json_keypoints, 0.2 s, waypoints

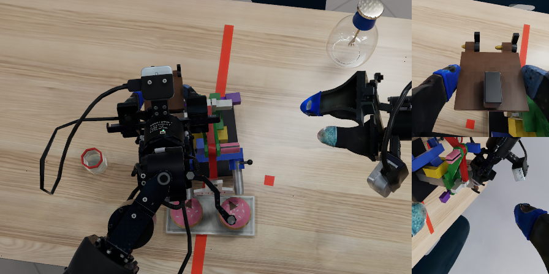R 305 -143 284, 0 91 -42, 2 42 91, 90. L 366 81 193, 82 18 -54, 22 -98 0, 63. Camera 60 -25 895, 32 4 -95, 12 -99 0
{"right": {"points": [304.7, -252.3, 334.2, 303.9, -166.2, 234.1, 306.6, -120.3, 334.1]}, "left": {"points": [266.9, 59.0, 256.9, 374.8, 40.4, 192.8, 356.9, 121.1, 192.5]}}

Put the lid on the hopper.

{"right": {"points": [304.7, -252.2, 334.2, 303.8, -166.6, 233.4, 306.6, -120.0, 334.4]}, "left": {"points": [267.0, 59.1, 256.9, 376.3, 34.2, 192.8, 355.8, 127.4, 192.6]}}
